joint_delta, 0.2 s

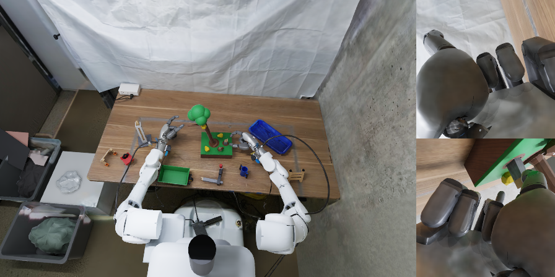R joints -40 -37 -31 -66 -5 33 4, 595 -100 90, 8 85 -52, -99 4 -10, 40, tips -32 -142 236, -30 -193 237, -7 -141 131, 15 -145 126, 32 -144 125. L joints 48 29 21 -73 -35 -16 -2, 650 209 157, 48 -87 10, 81 40 -42, 95, tips -60 109 237, -62 219 236, -17 134 146, 1 139 144, 16 149 121. Camera -128 5 1299, 51 3 -86, 8 -100 2

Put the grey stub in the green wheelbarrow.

R538506484534482518525499
